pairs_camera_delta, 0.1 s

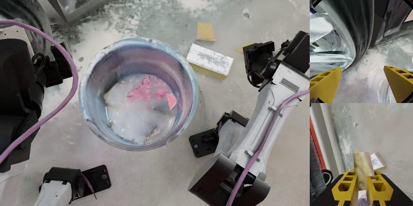R 259 -137 723, -14 -47 87, 29 82 49, 10. L -253 -101 545, -24 -61 75, 96 -29 8, 94. Camera 796, 1 -26 -96

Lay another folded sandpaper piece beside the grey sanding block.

R: position x=+18 y=-17 z=+21 rotation rx=+5.6 ry=+0.3 rz=+0.9 grip=-10 | L: position x=+0 y=+0 z=+0
